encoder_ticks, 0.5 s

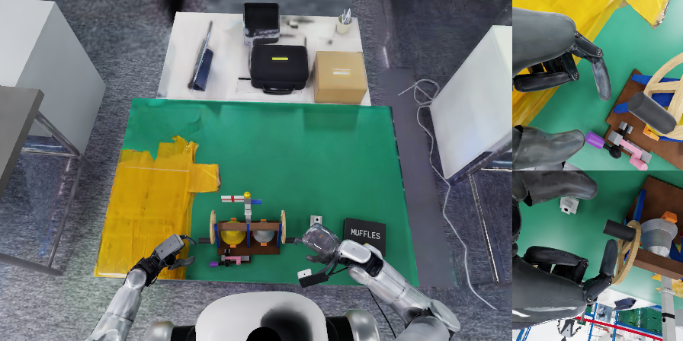R joints -19 -43 42 -115 38 24 -3, 311 -151 176, 10 34 -94, 70 65 31, 45, tips 77 128 72, 41 142 146, 26 99 68, 2 107 71, -20 113 68. L joints -1 31 -19 -89 12 -20 3, 331 218 111, -5 -92 -39, -100 4 4, 38, tips 53 -122 95, 5 -135 149, -8 -97 68, -29 -99 69, -49 -98 67. Camera 79 14 1326, 41 -2 -91, -3 -100 1
1828,1561,2525,743,2475,2319,2010,45,77,128,72,41,142,146,26,99,68,2,107,71,-20,113,68,2038,2403,1829,1034,2188,1815,2083,38,53,-122,95,5,-135,149,-8,-97,68,-29,-99,69,-49,-98,67

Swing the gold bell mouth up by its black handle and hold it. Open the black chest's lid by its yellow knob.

2016,1410,2329,787,2312,2298,2116,44,77,128,72,41,142,146,26,99,68,2,107,71,-20,113,68,1988,2392,1863,1095,2322,1741,2088,43,53,-122,95,5,-135,149,-8,-97,68,-29,-99,69,-49,-98,67
